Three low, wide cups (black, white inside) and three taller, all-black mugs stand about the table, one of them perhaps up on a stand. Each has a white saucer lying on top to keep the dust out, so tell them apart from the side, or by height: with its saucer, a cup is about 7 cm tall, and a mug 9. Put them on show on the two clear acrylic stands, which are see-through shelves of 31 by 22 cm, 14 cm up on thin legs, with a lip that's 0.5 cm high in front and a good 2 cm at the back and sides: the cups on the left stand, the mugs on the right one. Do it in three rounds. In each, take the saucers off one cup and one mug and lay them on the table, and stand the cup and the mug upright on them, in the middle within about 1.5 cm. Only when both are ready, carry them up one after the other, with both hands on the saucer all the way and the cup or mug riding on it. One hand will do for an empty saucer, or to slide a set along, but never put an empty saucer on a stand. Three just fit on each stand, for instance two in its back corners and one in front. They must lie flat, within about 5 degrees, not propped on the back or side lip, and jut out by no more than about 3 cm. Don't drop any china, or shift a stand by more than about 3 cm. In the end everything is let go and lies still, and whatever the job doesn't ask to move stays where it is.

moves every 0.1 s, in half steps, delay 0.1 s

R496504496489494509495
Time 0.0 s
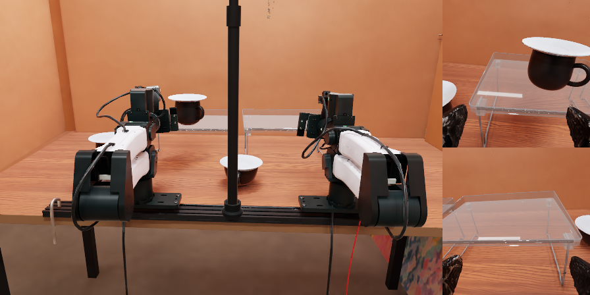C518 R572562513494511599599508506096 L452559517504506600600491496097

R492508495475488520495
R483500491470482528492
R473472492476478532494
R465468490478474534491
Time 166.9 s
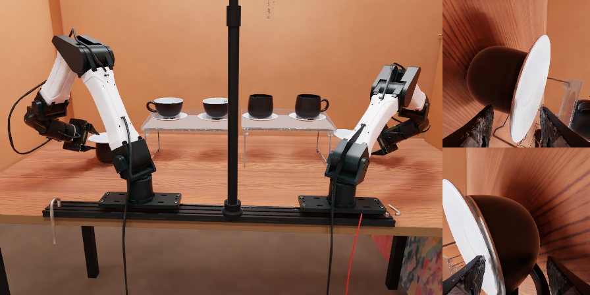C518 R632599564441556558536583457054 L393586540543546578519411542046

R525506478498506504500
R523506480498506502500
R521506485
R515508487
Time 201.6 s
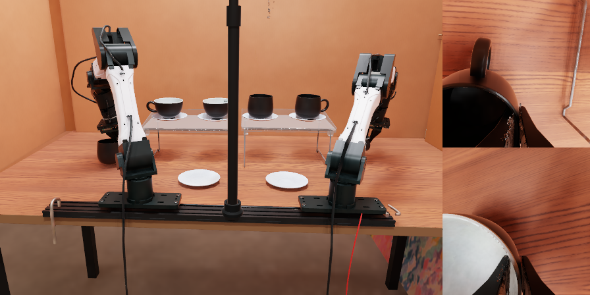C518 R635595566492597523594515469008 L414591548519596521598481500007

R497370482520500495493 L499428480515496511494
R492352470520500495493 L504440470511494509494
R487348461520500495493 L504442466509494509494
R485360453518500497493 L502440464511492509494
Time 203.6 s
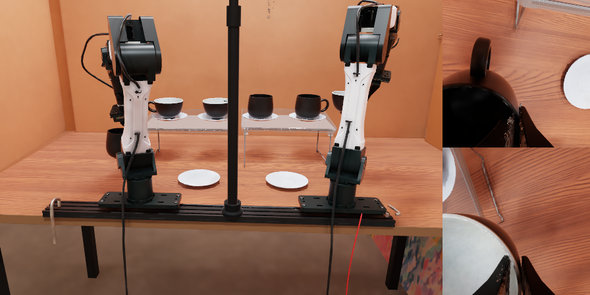C518 R610549527493596528592517465008 L438572507510596524599488507007

R429486453510510501493 L552484472506498506494
R429496457510510499493 L555486478506498506494
R431502457508512499493 L555488482506498506494
R433510459508514499493 L555490486508498503494
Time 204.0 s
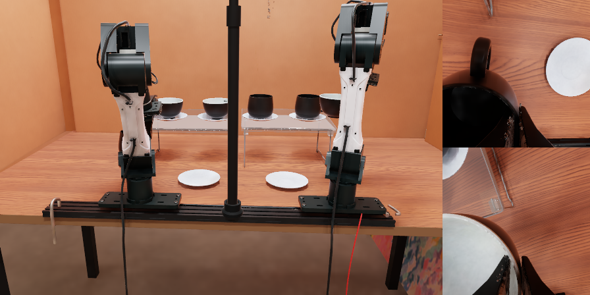C518 R598551518494596529591517463008 L449572502511596524599488501007

R437516462508514499493 L553492490508496503494
R439522464506516502493 L556494494508496503494
R442526466506516502493 L556494500508496501494
R444532470506516502493 L557494506510496501494
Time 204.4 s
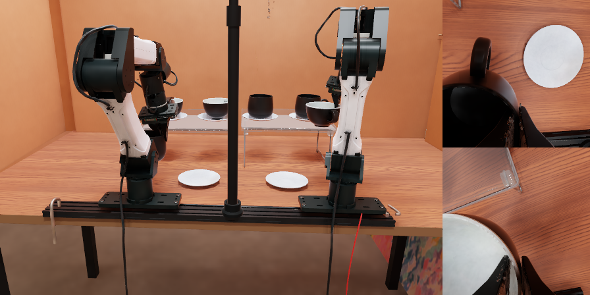C518 R587557512496595529591516461008 L461572498512597522599488495007

R446536470506516500493 L557494514510498501494
R450538471506518500493 L557498518510498501494
R454540473506518500493 L558502522508500499494
R458544477506520500493 L558502526510502499494
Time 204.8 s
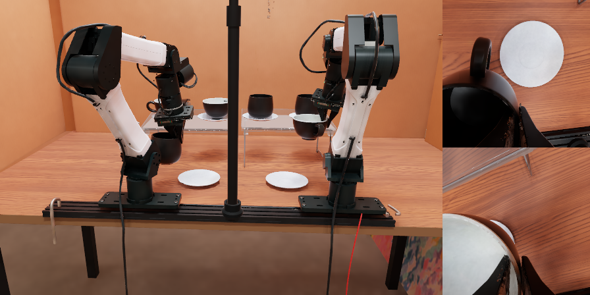C518 R577566507498596529590515459008 L472574498514597522599488490007

R460546479506520500493 L560504526510504499494
R465550480506520500493 L560508530512508497494
R467550482506520500493 L560508534512510497494
R469552484506520500493 L556514534510512497494
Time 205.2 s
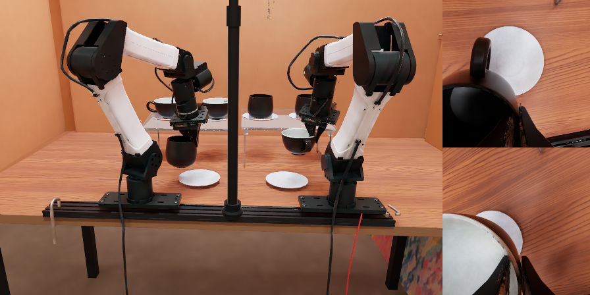C518 R569576503500596529589513456008 L483577500517596521598487483007

R473550486506520500493 L552518532510514497494
R485530491506518500493 L536508528510510497494
R492526497508516499493 L525510520508510497494
R492524503508514499493 L519514517508510497494
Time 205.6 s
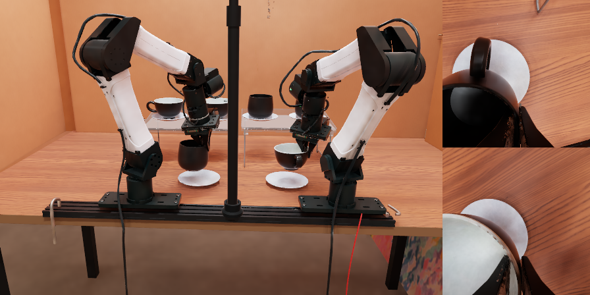C518 R564586499502596528587512452008 L490581504519596521597486478007

R492526499506512500493 L521516517508510497494
R496520500504510500493 L517512511506510500494
R500516502504508500493 L513508509508508497494
R502514506504506500493 L511506509508506497494
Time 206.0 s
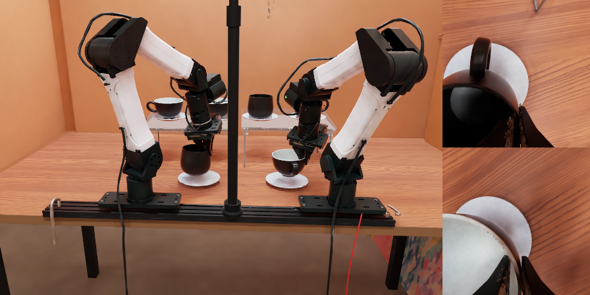C518 R562591499503595530585513449008 L492586505519596521596486476007

R502514506504506500493 L509506509508506497494
R500512504 L509506509508506497494
R502512504 L509506509508506497494
R500512506 L509506509508506499494
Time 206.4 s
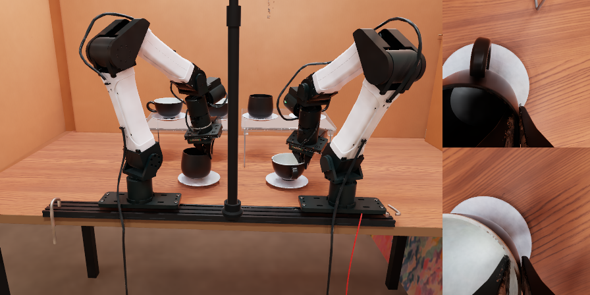C518 R562594498504595530585513448008 L492588505520596521596486475007

R502508506 L509502511508504499494
R502502506 L509496511508504499494
R502498506 L507492512508504497494
R501496508 L507490512508504497494
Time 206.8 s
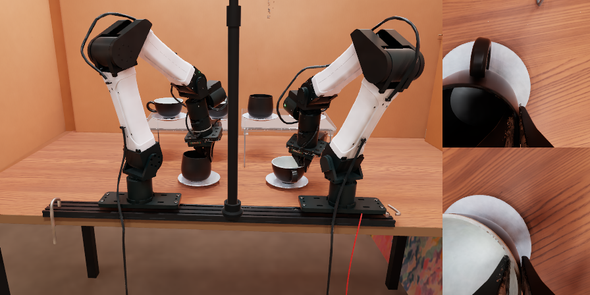C518 R562596498504595530585513448008 L492590504520596521596486475007

R502496506 L507490512508504497494
R502494506 L509490513508504497494
R500494506 L507490512508504497494
R500494506 L505492508506502500494
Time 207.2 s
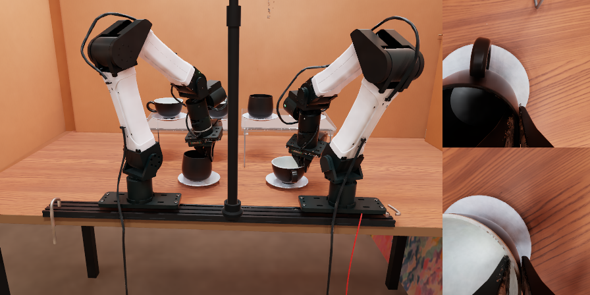C518 R563597498504595530584513448008 L493590505520595522595485474007

R500494506 L502492506
R500494504 L500494506
R498496504 L500494506
R498496504 L500494506
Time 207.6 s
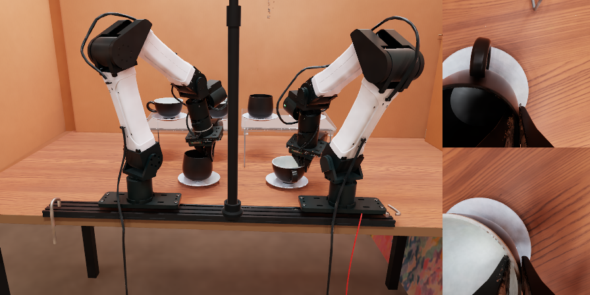C518 R563596499505595530584513447008 L493590505521595522595486473007

R498496504 L500494504
R498496502 L502494504
R498496502 L502494504
R498496502 L502494504
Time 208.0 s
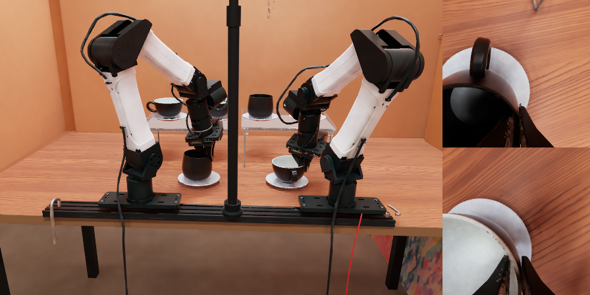C518 R563596499505595531584513447008 L493590506520595523595487473007

L502494502
L502494502
L502496502
L502496502
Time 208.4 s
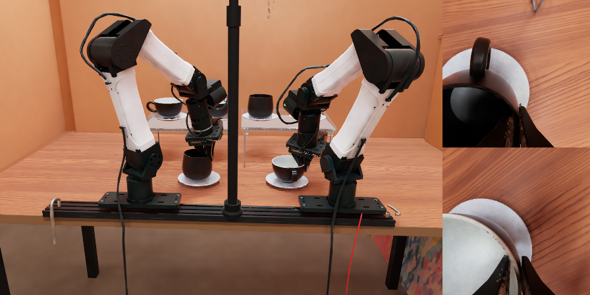C518 R563596499505595531584513447008 L493590506520595524595486473007

hold
hold
hold
hold
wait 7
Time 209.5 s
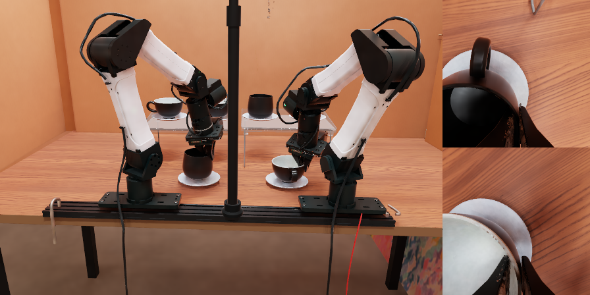C518 R563596499505595531584513447008 L493589506521595524595486473007

hold
R496500502 L500504502
R494504504 L500506502
R494508504 L500510502
R498514504 L500516502
R502516500 L500516500
R504516496 L496518496
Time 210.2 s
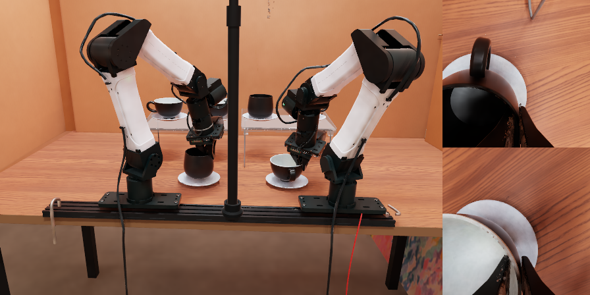C518 R561596500503594533584515448008 L494589507522594526595485472007

R505516492 L494520494494500502494
R505516492496500496493 L494520494494500502494
R505516492496500496523 L494520494494500502524
R505516492496500496523 L493520492494500504524
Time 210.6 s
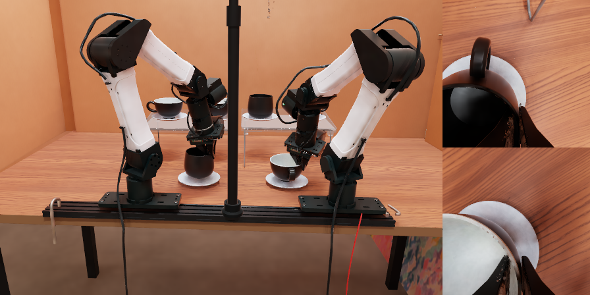C518 R561596501503594534584516448011 L494588507522594526595485472010

R507516489494500496516 L493520490494500504516
R507516487494500496500 L491520491494500504500
R505514488494500496500 L491516491494500504500
R505512488 L493514490
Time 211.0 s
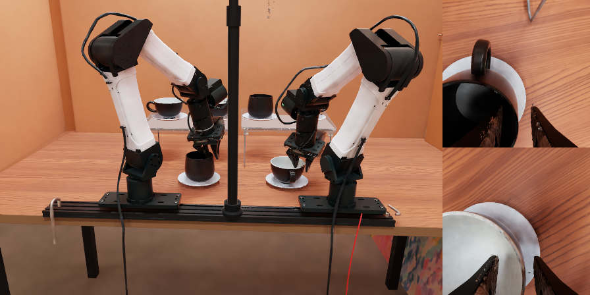C518 R561596501504594533584515448030 L495589507522594526595485472029

R503482480 L489490485
R500452472 L483464479
R480422477507500510496 L480436477500498494500
R460400495519502521500 L487406487507494483500
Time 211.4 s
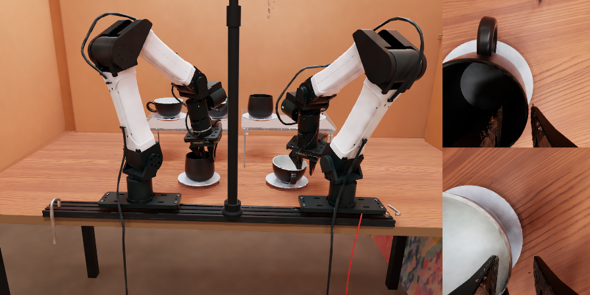C518 R563595494507596526585508448029 L491590503517596520596488473029

R438420500520504529500 L485404491506488472496
R422446499518506533500 L477418490504482466500
R412470496512508535500 L467440482499480462500
R408478498513510537500 L462454475495482460500
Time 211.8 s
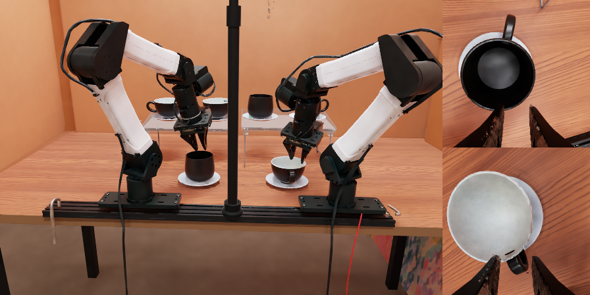C518 R554586493497594535584521451027 L485578501525594524596479481026

R410488496511510537500 L456478467491484461500
R415500492506510536500 L455496461489486461500
R423514487502510530500 L459508465491490461500
R429522485502510526500 L466514468493492458500
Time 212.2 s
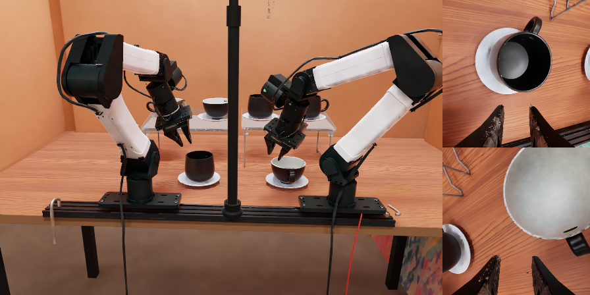C518 R537584493478588543578542454027 L474575498537589526593462499026

R431526489502508526500 L472524474495494456500
R435528490504508526500 L479530479499494456500
R437532490504508526500 L487534487503496456500
R437536490504506526500 L493540492503496456500
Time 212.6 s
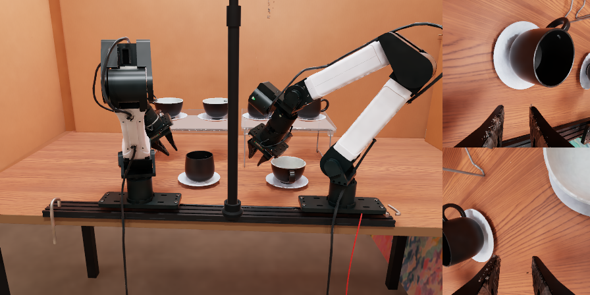C518 R523587492464581547569557455027 L464581495549583528583446514026

R441542494504506526500 L500544498505494458500
R446546496504506524500 L503546508509490461500
R474536494499506512500 L508524505510494471500
R480538495499504510500 L513518507508494473500
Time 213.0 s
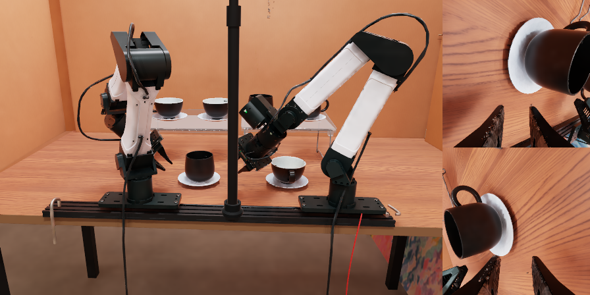C518 R510593491451571550558570458027 L462592494561574529570433523026

R472532502503504516500 L511520511508492475500
R472538500503502512500 L513526507502490474500
R492534497 L514512503502492478500
R492526499500500502500 L514506505503492482500
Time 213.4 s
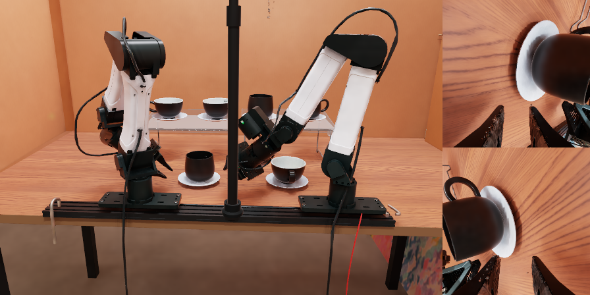C518 R505598492445565552550576459027 L462597495567568531563426526026

R488520503502500506500 L513506509505492484500
R488524501500500504500 L513508507501492484500
R494526498500500502500 L514506503499490482500
R494520498 L512502505499490482500
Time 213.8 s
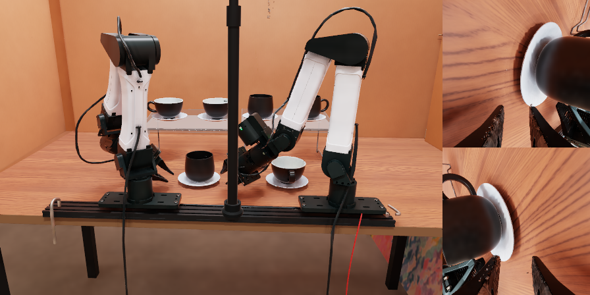C518 R502601492442562554547579459027 L463600495569565533560424525026

R494518498500500502500 L512502503499490482500
R492518501500498502500 L510502505499490484500
R494518500500498502500 L510502505499490484500
R498514498 L510496503499492486500
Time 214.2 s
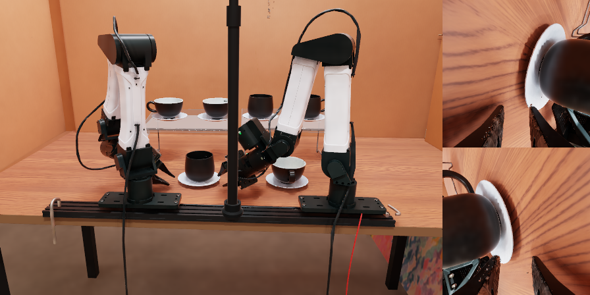C518 R500603493440559554544581460027 L463603496570562534556422527026

R502510496 L510492501499494488500
R500504496 L508490503501494490500
R500504496 L506490504501494490500
R500504496 L506490504501494490500
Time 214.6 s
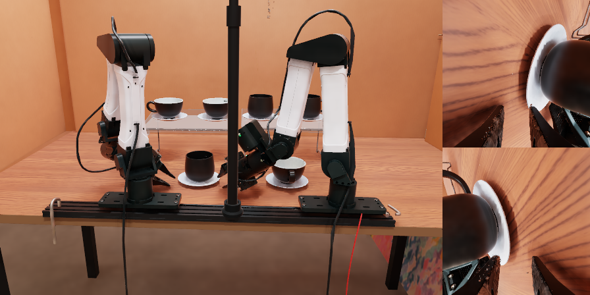C518 R500604493441559554544580460027 L464603496571562535555421528026

R500504496 L506490504501494490500
R500504498 L506492502499496492500
L504494502
L502496502
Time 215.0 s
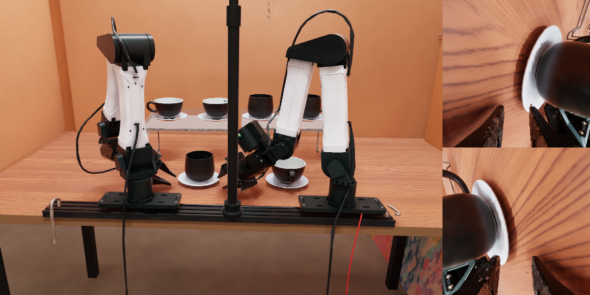C518 R500604493441560554544580460027 L464602496572559536552419529026

hold
hold
hold
hold
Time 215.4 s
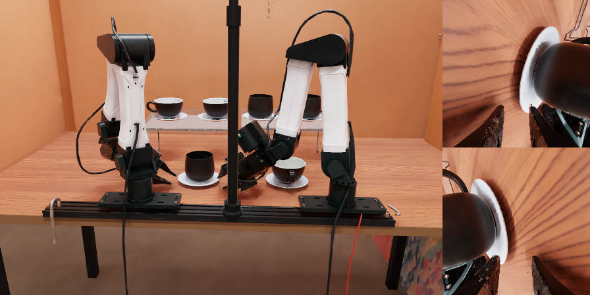C518 R500604493440560554545580460027 L464602496572558537550419530026

R490514507 L501516508
R483526513 L501530516
R485524513 L505526510
R483516515 L516518499494500496500
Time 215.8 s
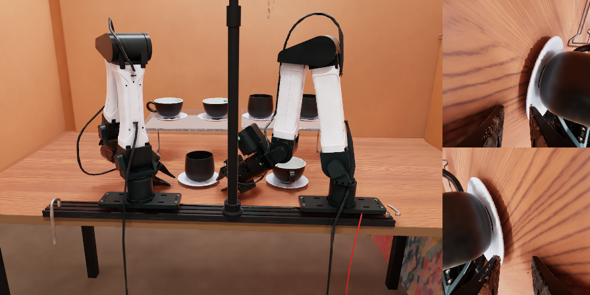C518 R499606493439559554543581461026 L463605499571558539551419528026

R487520513 L518518499
R485520517498500494495 L522518498492502503495
R487518519498500494495 L522518496488500503495
R491516517498500494500 L516516493486498503500
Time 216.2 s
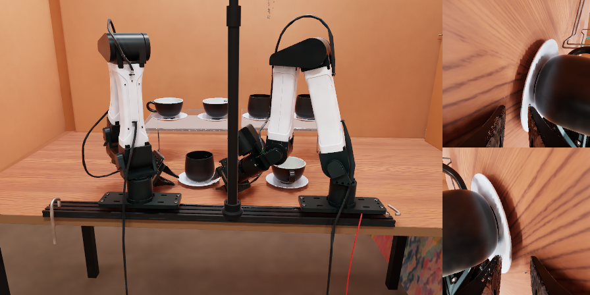C518 R495606495438557554542582462023 L466605501573555540549416524023

R491514517498500494500 L512512495486498505500
R491512515497500492500 L512510497488498507500
R491510517497500492500 L510510501493498509500
R491508517498500494493 L508508501493498509493
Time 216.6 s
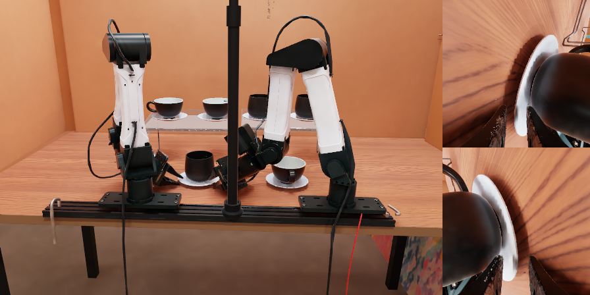C518 R493606497439557554542582461021 L470605501574555538548417527021

R491508517498500494493 L506508502492498507493
R493506513 L502506502496498506500
R493502513 L498504504498498506500
R497504510 L498504502498498506500
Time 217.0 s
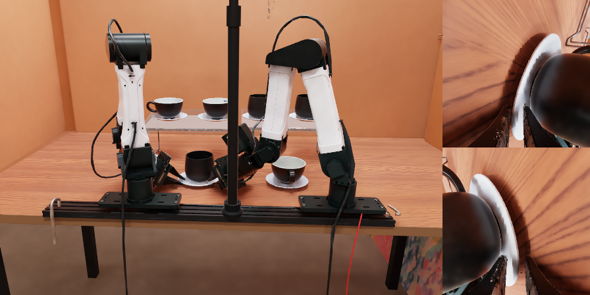C518 R492607497439559553544581461015 L471606502574557537548418530015

R497504510 L496502502501500508500
R497504510 L496502502503500508500
R497504510 L498502502502502506500
R499502508 L498504500
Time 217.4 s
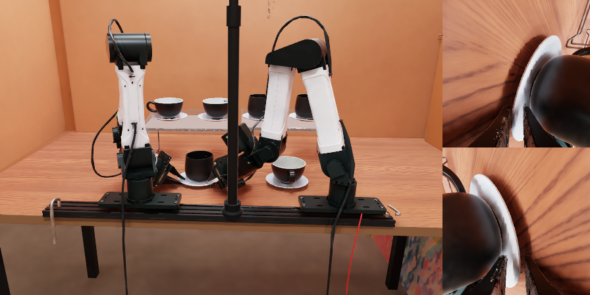C518 R492607498439559553544581460015 L471606502573558537549418530015

R500502504
hold
hold
hold
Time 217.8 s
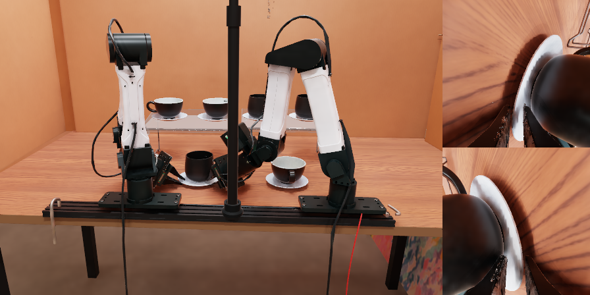C518 R492607499440559553544580460015 L471606502572558537550419530015

hold
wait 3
R502502500500500500486 L498502502500500502486
R502502500500500500486 L498502502500500502486
R502502500500500500493 L500500502500500500494
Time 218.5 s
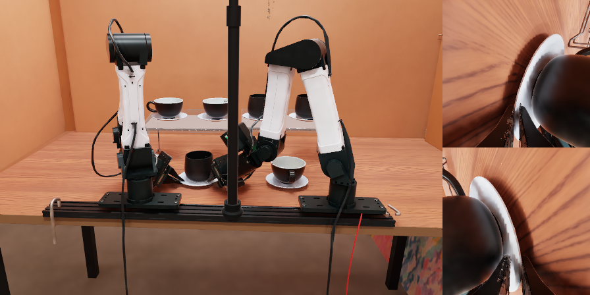C518 R492607499440559553544580460008 L471606502572558537550419530007

R502502500500500500493 L500500502500500500494
R502502500500500500493 L500500502500500500494
R506480498508500499493 L504478500508500499494
R512458493516502497493 L510456497516500499494
R525436488516504497493 L524436492516502499494
R541420487516506497493 L539422487516506495494
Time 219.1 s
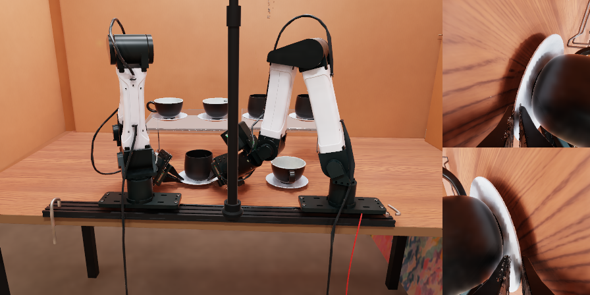C518 R492605498439559553544581461008 L471604501571560538552420530007

R549418485514506499493 L549422487512506495494
R553422486514506499493 L553424486510506495494
R557424488512504499493 L555428488508504495494
R559426490512504499493 L556428492506502496494
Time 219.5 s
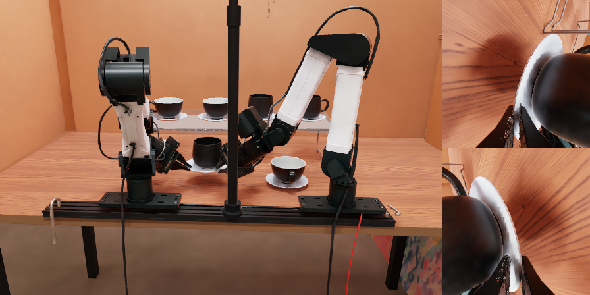C518 R499594495441559555544581460008 L478593498572559538552419526007

R562428496514502499493 L558428498506500496494
R560426500514500501493 L558424504508498497494
R561426508516498501493 L559424508506496498494
R563426512516496503493 L561424512508494497494
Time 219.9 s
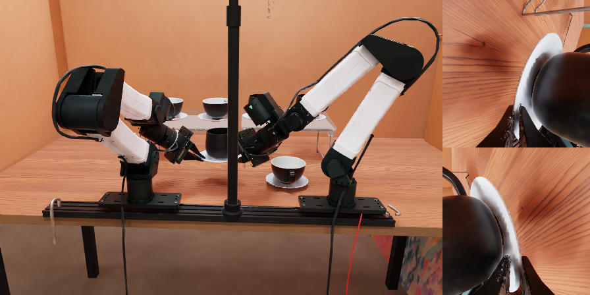C518 R510585492443561555544579458008 L489584495573558536552419525007

R563428516516496503493 L561424518510494497494
R564428520516494501493 L564426520510492497494
R564428526516494501493 L564428526508490497494
R564426532518492499493 L564424532510488497494
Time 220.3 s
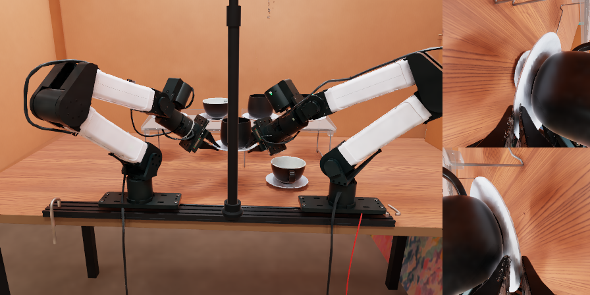C518 R521577492441560554544580458008 L500576496573558536553419525007

R565422538520492501493 L565424538512488497494
R563420542522490500493 L563428540510488497494
R561420546524488500493 L563432544512486497494
R562422550524486500493 L563432546512486497494
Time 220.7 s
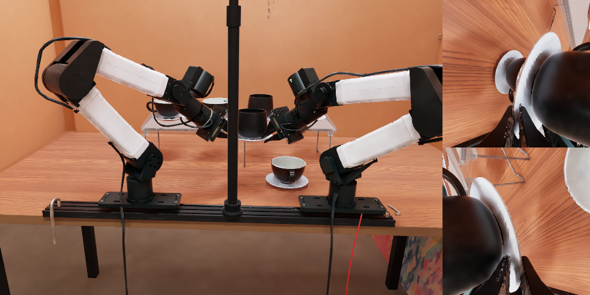C518 R532571497439561551543579457008 L511570499571560537553420528007

R560424556524484498493 L562436550512484497494
R558426558526482498493 L562440554512484497494
R537436544530484496493 L539452541512488497494
R535436548532482496493 L539452543512488497494
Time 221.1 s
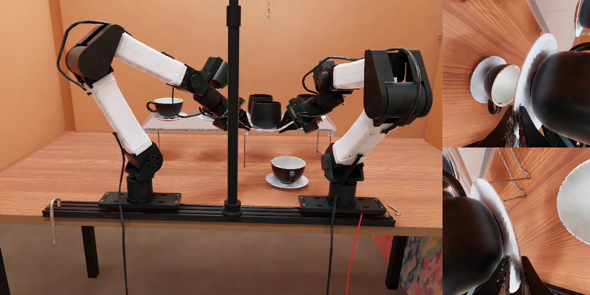C518 R543566504436561547542579456008 L522564505568560542552420531007

R544436555530480494493 L545450547510488495494
R534436550532482494493 L537454544512488495494
R534438556534478494493 L537458548512486497494
R540442559532478494493 L543458549510486497494
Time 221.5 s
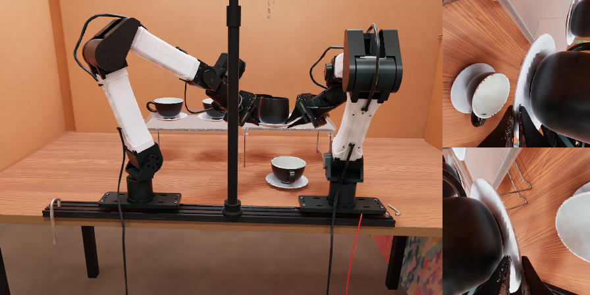C518 R550564510433560544543579456008 L529562511566560545550420533007

R532444554534480494493 L535460546510488497494
R532448558534478494493 L536464550510486497494
R539448565534476492493 L540466555510484497494
R530450560534478494493 L534468550510486497494
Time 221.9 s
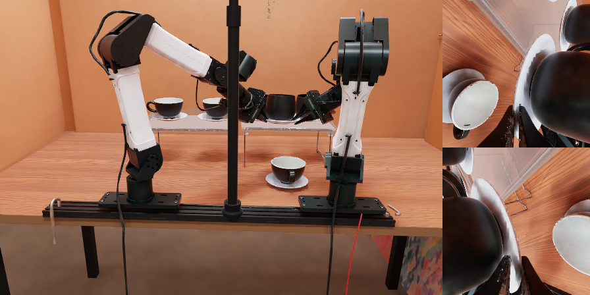C518 R557563517431560540545579459008 L536561516563560549549420536007

R528458562534474494493 L532476552512484497494
R531460568534472494494 L536478556510480497494
R524460564534474496494 L530478552510482499494
R522472565534472496494 L528488552510480499495
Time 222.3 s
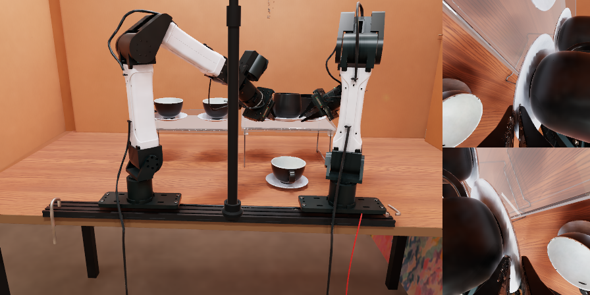C518 R563564526427560534547580462008 L542561523559560554545420539007

R525476568534470496494 L530494554510478499495
R520476563536472496494 L526494550510480499495
R512488551534476498494 L517506539510482499495
R507488542536478496494 L512508531510486499495
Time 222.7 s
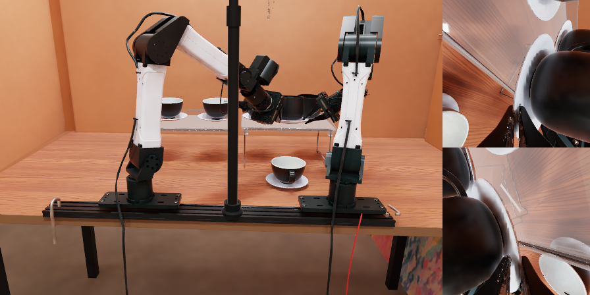C518 R568567534424558528550580468008 L547565529553560560542420543007

R504486536534480496494 L508506530508488499495
R498488526530484496494 L504506522508492499495
R496486522530486496494 L501504518508494499495
R495490516526490496494 L497510516506496500495
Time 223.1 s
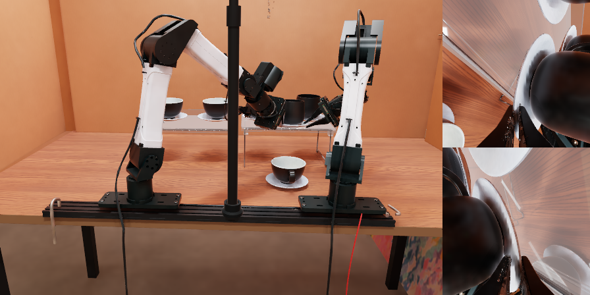C518 R569571537422557526550582473008 L549569531551559563540419543007

R493494513524490496494 L493514515504496502495
R491500509520490495494 L493518511
R488506505516490497494 L490522507
R488508503514490495494 L490524505
